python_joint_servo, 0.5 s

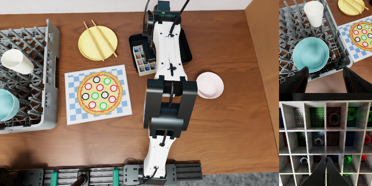R joints -4 127 111 -69 -2 -16, 452 -286 91, 9 4 -99, 20 -98 -2, 2. L joints 17 41 58 -68 22 23, 193 243 260, 68 -18 -71, -24 -97 1, 49. Camera 135 -204 699, 27 -3 -96, -4 -100 2
right.servo_j([-0.072, 2.223, 1.934, -1.196, -0.041, -0.281])
right.gripper.move(0.002)
left.servo_j([0.289, 0.711, 1.017, -1.192, 0.391, 0.404])
left.gripper.move(0.049)

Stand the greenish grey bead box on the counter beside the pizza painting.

right.servo_j([-0.056, 1.871, 1.493, -1.044, -0.039, -0.236])
right.gripper.move(0.000)
left.gripper.move(0.050)
